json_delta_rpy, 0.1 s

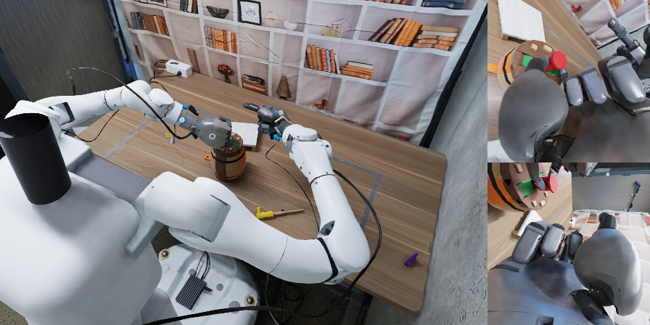R 541 -58 305, -12 99 -8, -72 -3 69, 47, tips -66 -135 233, -63 -195 232, -28 -136 138, -7 -141 132, 7 -152 120. L 489 1 201, 88 5 -48, 6 -100 1, 21, tips -62 152 219, -63 184 220, -32 148 125, -15 158 120, 5 162 111. Camera -231 -439 965, 60 31 -73, 46 -89 0

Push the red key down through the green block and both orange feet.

{"right": {"grip": 0.53}, "left": {"position": {"x": 0.1, "y": 0.0, "z": -2.3}, "grip": 0.00}}
